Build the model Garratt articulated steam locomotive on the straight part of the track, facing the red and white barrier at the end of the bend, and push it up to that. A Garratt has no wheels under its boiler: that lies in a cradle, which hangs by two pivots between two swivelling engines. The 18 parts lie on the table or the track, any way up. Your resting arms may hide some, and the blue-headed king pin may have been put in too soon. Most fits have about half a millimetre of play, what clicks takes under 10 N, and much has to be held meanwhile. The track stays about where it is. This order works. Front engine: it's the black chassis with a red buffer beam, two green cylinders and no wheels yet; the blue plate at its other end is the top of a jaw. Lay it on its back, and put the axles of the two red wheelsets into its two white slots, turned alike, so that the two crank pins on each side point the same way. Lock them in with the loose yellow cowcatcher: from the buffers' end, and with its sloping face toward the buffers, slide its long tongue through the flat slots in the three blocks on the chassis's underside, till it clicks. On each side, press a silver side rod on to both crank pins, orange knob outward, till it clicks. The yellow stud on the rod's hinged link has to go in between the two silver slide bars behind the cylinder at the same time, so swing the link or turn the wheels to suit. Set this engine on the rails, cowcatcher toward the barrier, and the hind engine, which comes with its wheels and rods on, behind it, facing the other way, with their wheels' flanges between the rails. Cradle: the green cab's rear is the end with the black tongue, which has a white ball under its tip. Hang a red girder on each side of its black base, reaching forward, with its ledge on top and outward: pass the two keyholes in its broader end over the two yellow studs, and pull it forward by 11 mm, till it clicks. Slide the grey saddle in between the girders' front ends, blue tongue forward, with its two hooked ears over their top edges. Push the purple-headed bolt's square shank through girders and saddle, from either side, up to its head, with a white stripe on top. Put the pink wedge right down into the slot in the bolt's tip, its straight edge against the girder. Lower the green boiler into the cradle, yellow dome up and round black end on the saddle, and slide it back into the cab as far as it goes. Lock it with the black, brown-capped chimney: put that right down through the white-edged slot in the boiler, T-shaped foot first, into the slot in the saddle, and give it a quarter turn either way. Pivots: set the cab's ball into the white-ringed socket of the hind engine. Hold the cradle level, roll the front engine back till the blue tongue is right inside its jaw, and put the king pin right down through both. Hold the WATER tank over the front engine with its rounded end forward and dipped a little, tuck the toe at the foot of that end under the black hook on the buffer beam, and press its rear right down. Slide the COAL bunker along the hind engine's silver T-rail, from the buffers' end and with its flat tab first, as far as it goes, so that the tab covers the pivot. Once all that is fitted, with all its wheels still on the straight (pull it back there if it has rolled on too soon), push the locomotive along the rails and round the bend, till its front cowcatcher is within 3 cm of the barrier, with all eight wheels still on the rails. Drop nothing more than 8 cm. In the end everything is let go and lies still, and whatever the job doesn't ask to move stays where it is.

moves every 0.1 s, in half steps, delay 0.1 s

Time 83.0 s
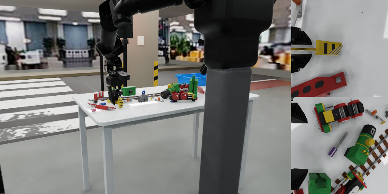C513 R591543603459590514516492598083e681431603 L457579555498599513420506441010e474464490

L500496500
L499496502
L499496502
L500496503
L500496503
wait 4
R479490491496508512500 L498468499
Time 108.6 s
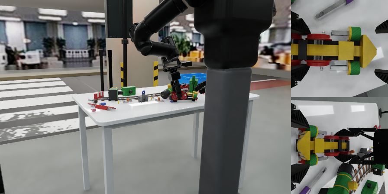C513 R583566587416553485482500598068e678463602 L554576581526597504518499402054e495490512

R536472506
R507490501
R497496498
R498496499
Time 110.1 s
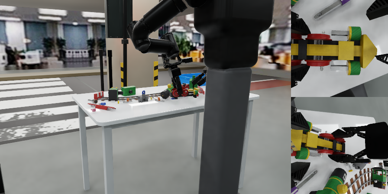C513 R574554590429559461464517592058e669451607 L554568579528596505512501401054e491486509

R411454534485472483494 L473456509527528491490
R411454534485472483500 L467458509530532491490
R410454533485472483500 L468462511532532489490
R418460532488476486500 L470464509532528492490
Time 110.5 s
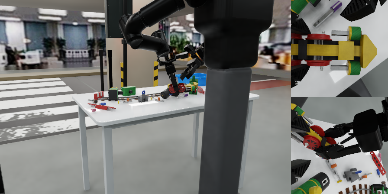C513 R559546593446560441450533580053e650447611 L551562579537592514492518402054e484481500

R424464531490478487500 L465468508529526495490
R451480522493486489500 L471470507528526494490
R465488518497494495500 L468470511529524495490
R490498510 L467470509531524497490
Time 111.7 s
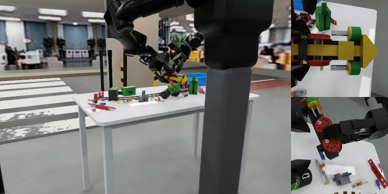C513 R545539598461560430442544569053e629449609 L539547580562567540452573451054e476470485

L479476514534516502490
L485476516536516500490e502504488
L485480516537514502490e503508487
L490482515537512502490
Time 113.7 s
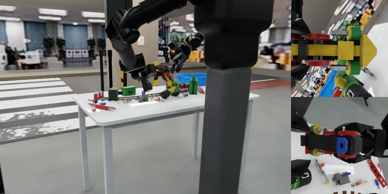C513 R545539598461560430442544569053e630451609 L534537589578508562442547567054e481481479

L495492506507500501490
L495488506
L495488506
L495486506
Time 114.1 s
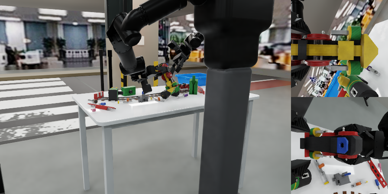C513 R545539598461560430442544569053e630451609 L534537589578507562442547567054e482482479

L495486506
L496490505
L498492503
L499496502
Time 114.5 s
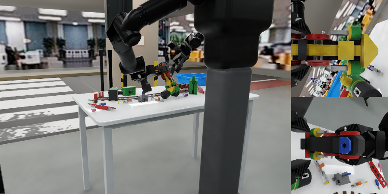C513 R545539598461560430442544569053e631451609 L533536589578506562442545568054e482482480

hold
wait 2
R491514483
R485524468497500500500
R486522463
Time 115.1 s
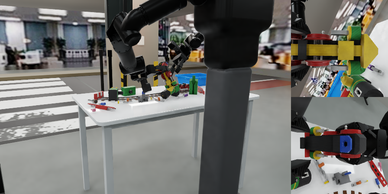C513 R544541597461560430443544569053e630452609 L533536589578506562442545568054e482482480

R487518472
R488516477498500503500
R489514478
R490512484
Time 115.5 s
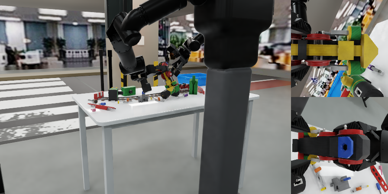C513 R542545591461558429442545568053e628455608 L533536589578506562442545568054e482482480

R489506488
R490506490
R492508488
R492504491e504512498
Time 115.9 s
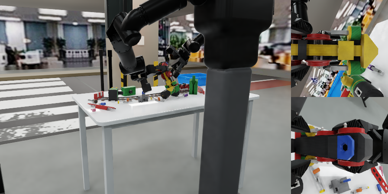C513 R541547589461558429442545568053e627456608 L533536589578506562442545568054e482482480

R493504492e506512499
R492502494
R497504495
hold
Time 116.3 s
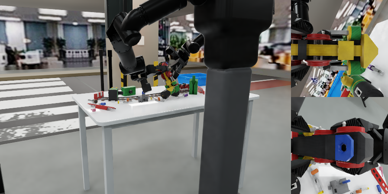C513 R540548587460558428442545568053e628458607 L533536589578506562442545568054e482482480

hold
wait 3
R500500500500500500460
R500500500500500500460
R500500500500500500460
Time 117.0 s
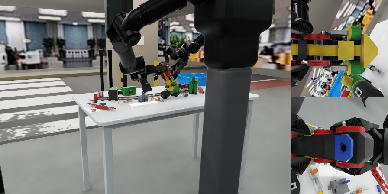C513 R540548587460558429442545568040e627458607 L533536589578506562442545568054e482482480

R500500500500500500466
R500500500500500500466
R500500500500500500466
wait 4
L500500500500500500514
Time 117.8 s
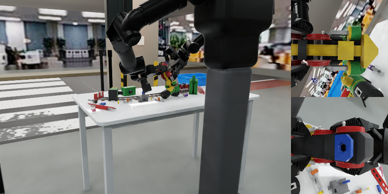C513 R540548587460558429442545568036e627458607 L533536589578506562442545568054e482482480

L500500500500500500514
L500500500500500500512
L498504499499498502507
L498506499
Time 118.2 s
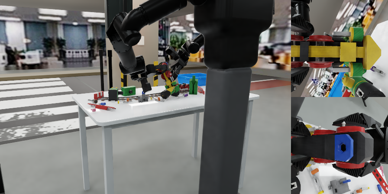C513 R540549587460558429442544568036e627458607 L533535590578506562442545568066e482482479

L500506497
L500504497
L500504497
L483502483
L470502473
L467502474
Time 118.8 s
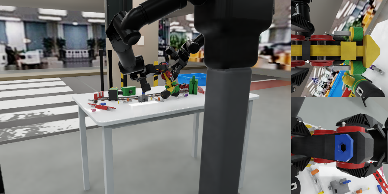C513 R540549587460558429442545568036e627458607 L531535588578506563442545568067e482481478

L475500480
L480500484
L483500486
L486500489
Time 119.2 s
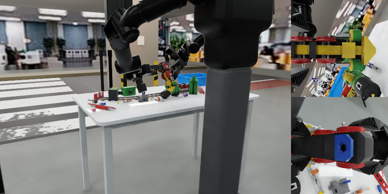C513 R540549587460558429442545568036e627458607 L526534584578506563442545568067e481479476

L488502490
L489502488
L489500488
L488500490
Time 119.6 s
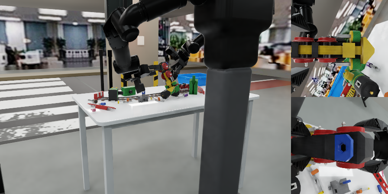C513 R540549587460558429442545568036e627458607 L524534582578506563442545568067e480478475

L492500494
L497502498
hold
hold
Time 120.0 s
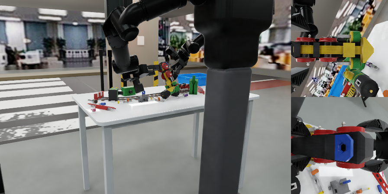C513 R540549587460558429442545568036e628458607 L522534581578506563442545568067e480477474

R501500498507490511490 L491502493503506515500
R502500497515478520490 L477502487507512529500
R507502498517476524490 L470496489511512534500
R507502501517476524490 L473496489511512534500
R507502501518476522490 L475496490509512533500
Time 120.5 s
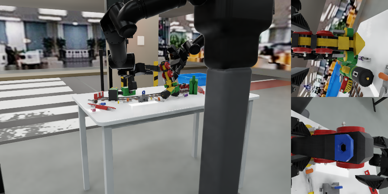C513 R540548586463559428426528562036e628459607 L518536578580519557440529574067e478474473

R507504501518476522490 L476496491508512532500
R504504501517476524490 L476496491509514530500
R504504501517476524490 L476496491509516530500
R503504500517476524490 L475496490509516530500
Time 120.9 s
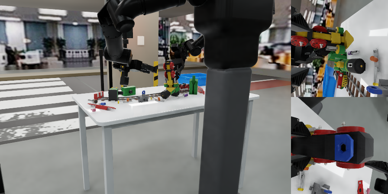C513 R542548585466562429411504546036e628461607 L513536575579537550444508582067e476468472

R503502500517476524490 L475494490510516529500
R503502500517476524490e499520494 L476496491509518527500
R503502500517474524490e498524493 L478496492507518526500
R499498502514476524490 L477494494508516525500
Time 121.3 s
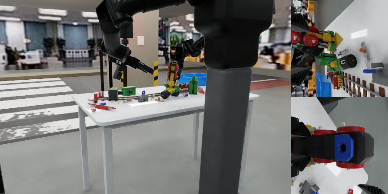C513 R543548584469565431405483527036e626464605 L508536573576550542455493589067e475465471

R499500502514476524490 L476496491508516525500
R500500500514474524490 L488496496504508514500
R500500500514474524490 L496494502
R499500502516474525490
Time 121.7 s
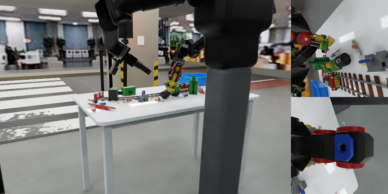C513 R544548583472567431406467507036e623467603 L505536571573556539462485591067e475464471

R499500502517472527490
R499500502516470528490
R499498502516470528490
R499500502516472525490
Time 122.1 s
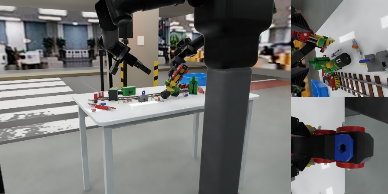C513 R545549582475571434417449477036e615469599 L505536571573556539462485591067e475463471

R496494502514474524490e450500470
R492492501510476523490e461484484
R487488497507480523490e477470500
R491488498509476520490
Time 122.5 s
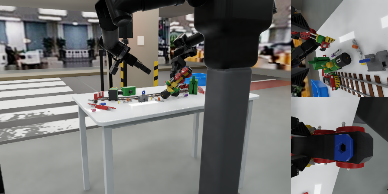C513 R546549582476573436430441459036e609468596 L505536572573556539462485591067e475463471

R498492499509474520490e508466519
R495492493508472522490
R501498493511470522490
R500500490511470522490
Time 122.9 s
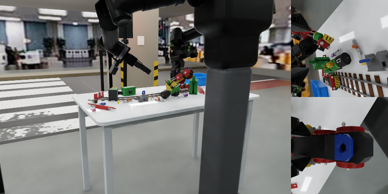C513 R546549582479574437449436442036e610462599 L505536572573556539462485591067e475463471

R498500486510468523490
R496498489506482515490
R498496493501496506490
R497498500e499490502
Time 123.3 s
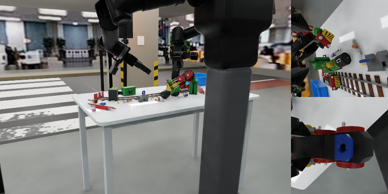C513 R546549580480576438467435431036e613459601 L505536572573556539462485591067e475463471

Re494490501
hold
hold
hold
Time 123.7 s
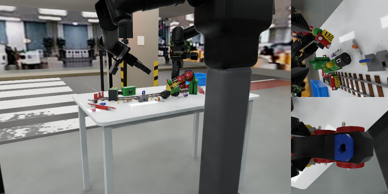C513 R546549580480576438467435431036e613458602 L505536572573556539462485591067e475463471

hold
hold
R500502497504488508490
R499506492509476515490
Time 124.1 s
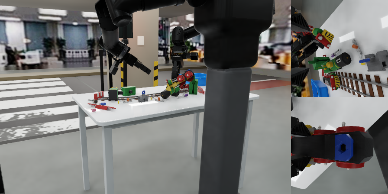C513 R546549580480576438471435430036e614458602 L505536572573556539462485591067e475463471

R503508487509472517490
R501508486507474516490
R503510487509472517490
R501510486509468520490
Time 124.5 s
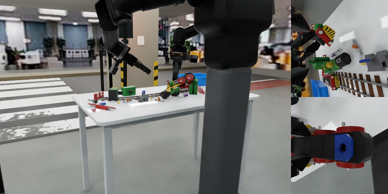C513 R546551578482577439494438422036e616457603 L505536572573556539462485591067e475463471

R503512484509464520490
R504512483511462522490
R504512483510462523490
R504514483508462522490
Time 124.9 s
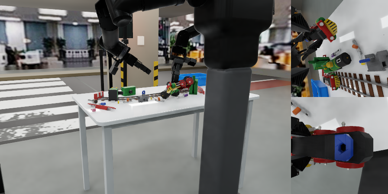C513 R546554574486579441526445420036e617456604 L505536572573556539462485591067e475463471

R503514484508464519490
R503510484508468519490
R503510487509470517490
R504510488507468516490
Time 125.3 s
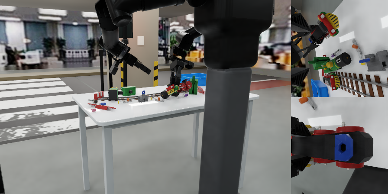C513 R546557571489581443551455427036e619456605 L505536572573556539462485591067e475463471

R502510488506468518490e509512502
R501512486506468518490e510514500
R501512483505470517490
R501512483505468517490
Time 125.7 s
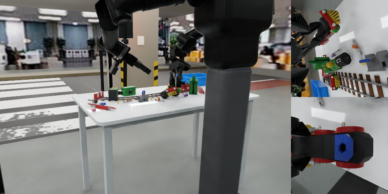C513 R546559569491583444570465438036e620457605 L505536572573556539462485591067e475463471

R503512484505468517490
R504512483505468517490
R503512484505468517490
R503512484505468517490
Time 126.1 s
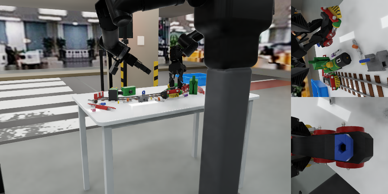C513 R547561566494584446588479457036e620458605 L505536572573556539462485591067e475463471

R503512484506468515490e502518497
R503514484504470514490e504522495
R498510480500472516490
R499510489503470515490
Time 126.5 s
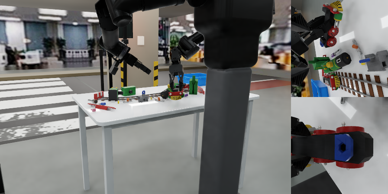C513 R547563563497585448597490478036e619460604 L505536572573556539462485591067e475463471

R500512490506470515490
R500512487506470515490
R501508493502484510490
R498504499e506514499
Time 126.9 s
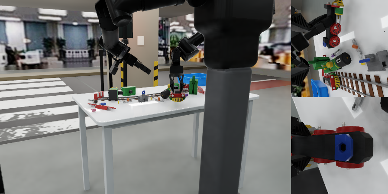C513 R547565561499587450600499495036e618461603 L505536572573556539462485591067e475463471

Re506512499
hold
hold
hold
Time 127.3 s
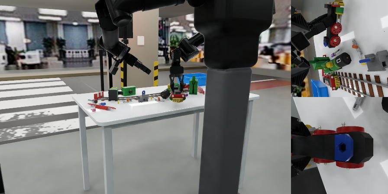C513 R547565561498587450600500496036e619463603 L505536572573556539462485591067e475463471

R497512500
R499520502
R501524498503498500490
R501520498
R500514497e505524494
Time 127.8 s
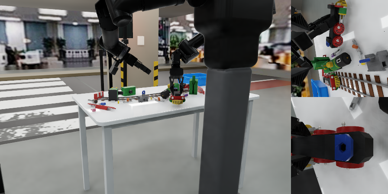C513 R547569561498587451600500496036e619465602 L505536572573556539462485591067e475463471

R502516501e509526495
R500514497
R500510500
R500508500
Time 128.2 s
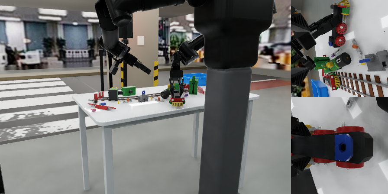C513 R547571561498587451600500496036e619468601 L505536572573556539462485591067e475463471

R500508497
R500506497
R500504497
hold
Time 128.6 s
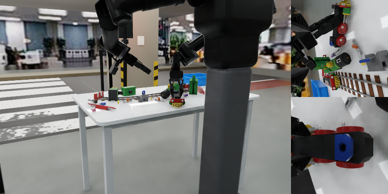C513 R547572561498587451600500496036e619469601 L505536572573556539462485591067e475463471

hold
R501502498500498500514
R501502498500498500511
R501502498500500500509
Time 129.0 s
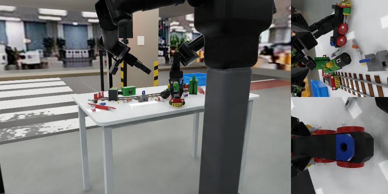C513 R547572561498587451600500497039e619469601 L505536572573556539462485591067e475463471

hold
hold
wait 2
R502470517
R504442534
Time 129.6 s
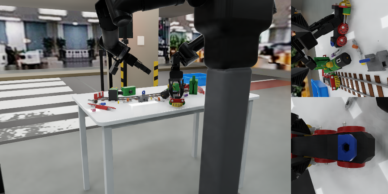C513 R547572561499587451600500497045e619468601 L505536572573556539462485591067e475463471

R496432543
R497438536
R498464519
R498486509
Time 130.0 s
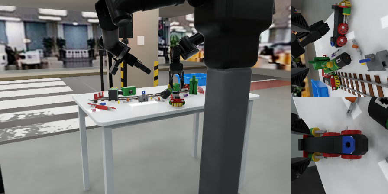C513 R547561568498587451600500497045e622462605 L505536572573556539462485591067e475463471

hold
hold
hold
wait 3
R498496506502514494521
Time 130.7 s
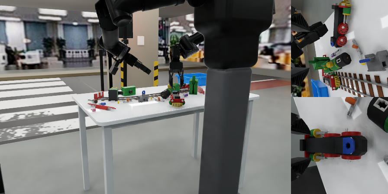C513 R547560569498587451600500497045e623461605 L505536572573556539462485591067e475463471

R495494509506530487521
R491492511507536485537
R493490509504534485527
R493490509505534484530
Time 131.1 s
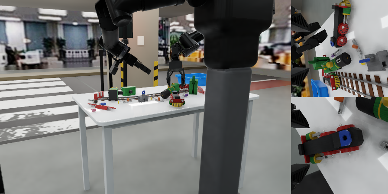C513 R547559571497589454596489473079e622458605 L505536572573556539462485591067e475463471

R491490511507534485520
R489488507506534487512
R491490511506534487505
R490492510506534487500
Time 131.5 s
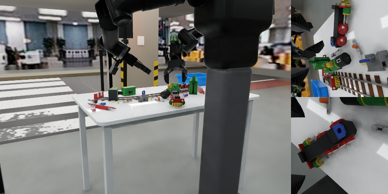C513 R546557573496591459583480448099e620457605 L505536572573556539462485591067e475463471

R490492510507534485500
R490490510507536488500
R491492511507536488500e488516490
R491494511504536488500
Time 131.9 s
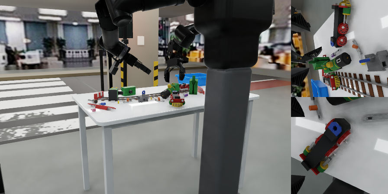C513 R545555576496593464567476430099e617457604 L505536572573556539462485591067e475463471

R488492506503536490500
R491492511504538488500
R491492508504538488500
R491494508504538488500
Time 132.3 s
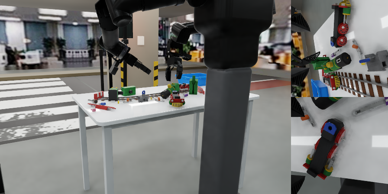C513 R544554578495595469543474414099e614461601 L505536572573556539462485591067e475463471

R491494508505538491500
R491494508505538491500e482506488
R491492508502538491500e479500488
R491492524507538491500
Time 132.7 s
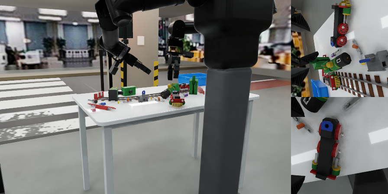C513 R542552580495597475513476404099e610465598 L505536572573556539462485591067e475463471

R493494515505540491500
R492494504501540493500e493510492
R494496508501540493500e502492504
R500500528509540489500
